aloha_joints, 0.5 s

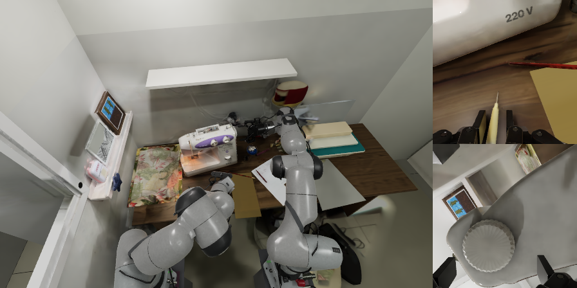R joints -10 67 -8 -55 84 69 -5, 710 -192 224, -13 99 -2, -49 -8 -87, 88. L joints -82 47 32 -136 -20 206 -29, 487 -56 16, 65 -13 -75, -24 -97 -4, 26. Camera -127 -2 1159, 63 -3 -77, -8 -100 -3
[-1.423, 0.816, 0.564, -2.374, -0.357, 3.599, -0.505, 0.29, -0.178, 1.166, -0.137, -0.962, 1.467, 1.208, -0.089, 1.00]

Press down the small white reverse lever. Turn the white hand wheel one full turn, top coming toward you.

[-1.423, 0.816, 0.564, -2.374, -0.357, 3.599, -0.505, 0.29, -0.189, 1.196, -0.127, -0.914, 1.479, 1.187, -0.049, 1.00]
